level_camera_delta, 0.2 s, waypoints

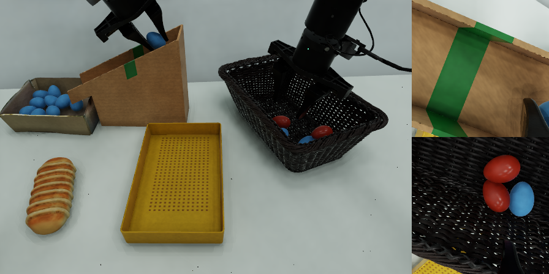R 140 305 429, -20 98 7, 65 18 -74, 44. L -100 234 540, 37 87 32, 82 -47 33, 26. Camera 416, -2 66 75, 100 2 0

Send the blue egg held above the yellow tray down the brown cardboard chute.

R511515502495504496499 L499501506504500502474
